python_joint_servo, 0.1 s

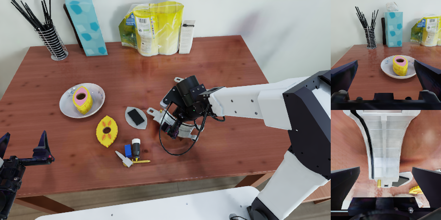R joints 24 100 54 -14 -11 -25, 340 -100 49, 36 39 -85, -79 61 -5, 88. L joints 0 3 2 -1 3 3, 242 302 183, 100 -1 -5, -1 -100 -5, 88. Camera -35 -37 623, 59 -6 -80, -11 -99 0
right.servo_j([0.415, 1.749, 0.944, -0.241, -0.184, -0.442])
right.gripper.move(0.088)
left.servo_j([0.001, 0.056, 0.038, -0.022, 0.045, 0.053])
left.gripper.move(0.088)

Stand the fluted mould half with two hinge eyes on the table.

right.servo_j([0.416, 1.794, 0.935, -0.179, -0.184, -0.443])
